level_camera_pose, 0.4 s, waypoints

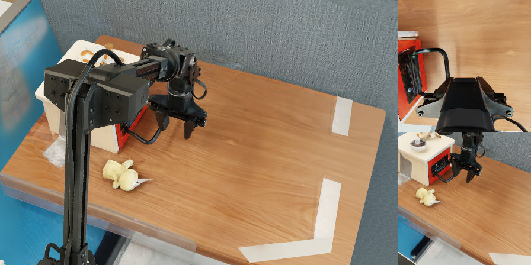R -38 756 634, -6 100 1, 93 6 -36, 39. Camera 811, 0 77 63, 100 0 0
R490689408494600501593506464039

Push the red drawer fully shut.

R496683406493600501592507462056
